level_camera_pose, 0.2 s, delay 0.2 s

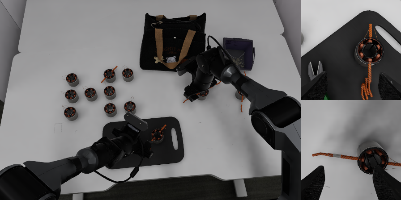R 160 827 432, -2 100 2, 79 0 61, 62. L -41 825 260, 36 83 43, 81 -4 -59, 63. Camera 897, -1 90 44, 100 1 0
R540707358498600502579500561062 L490706315536583543581496441063

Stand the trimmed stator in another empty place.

R544710362499600501568500573063 L497707317529590533578498438063
